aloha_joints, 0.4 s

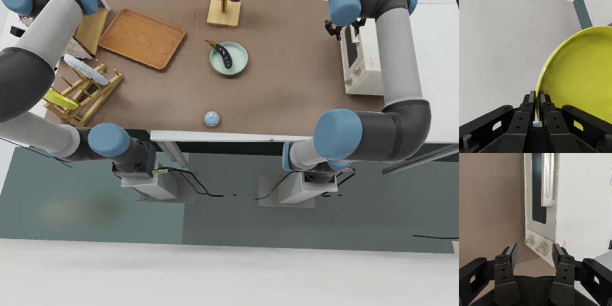R joints -182 -100 97 -88 -120 0, 421 -423 280, -2 -50 -87, -2 -87 50, 45. L joints -174 -96 114 -53 -62 -72, 179 692 260, -77 40 -50, 44 -23 -87, 5. Camera -280 4 1004, 29 0 -96, 3 -100 1
[-3.042, -1.678, 1.995, -0.919, -1.079, -1.253, 0.06, -3.171, -1.739, 1.699, -1.528, -2.096, -0.003, 0.53]

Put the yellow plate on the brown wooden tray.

[-3.032, -1.729, 1.864, -0.750, -1.074, -1.243, 0.00, -3.171, -1.739, 1.699, -1.528, -2.096, -0.003, 0.53]
